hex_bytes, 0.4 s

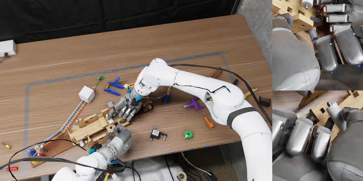R -114 1057 414, -63 30 -72, -27 -95 -16, 18, tips -59 -150 230, -57 -176 231, -30 -145 134, -9 -147 130, 10 -154 122. L -89 1058 356, -37 50 78, 90 -2 44, 35, tips -62 146 224, -63 194 226, -30 153 127, -9 155 123, 10 161 115. Camera 1131, 0 88 47, 100 0 0

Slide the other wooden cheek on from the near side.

7F17FB7F37DC810828FFF8008008008008008008008008008008008008008008008057F97FD800800800FEA800800800800800800800800800800800800800800800
